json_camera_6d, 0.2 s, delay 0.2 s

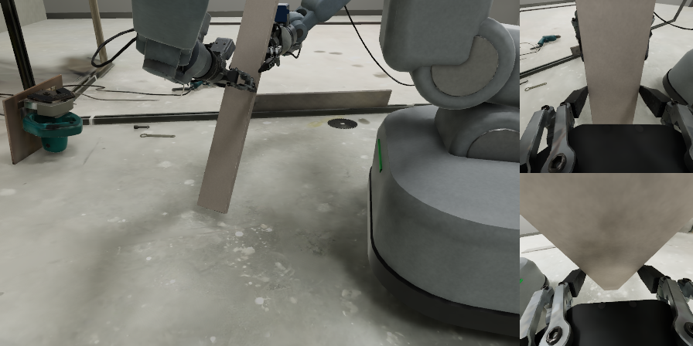R -37 -259 941, -46 60 -66, -88 -22 41, 83. L -47 -211 945, 41 8 91, 88 22 -42, 83. Camera 576, 0 -88 -47
{"right": {"position": [-0.037, -0.259, 0.941], "rotation": [-0.100, -0.770, -0.630, -0.882, -0.224, 0.414], "gripper": 0.083}, "left": {"position": [-0.047, -0.211, 0.945], "rotation": [0.236, -0.972, -0.017, 0.882, 0.221, -0.415], "gripper": 0.083}}

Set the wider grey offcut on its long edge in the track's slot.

{"right": {"position": [-0.037, -0.256, 0.944], "rotation": [-0.103, -0.769, -0.631, -0.882, -0.223, 0.415], "gripper": 0.062}, "left": {"position": [-0.048, -0.212, 0.945], "rotation": [0.230, -0.973, -0.019, 0.883, 0.216, -0.417], "gripper": 0.101}}
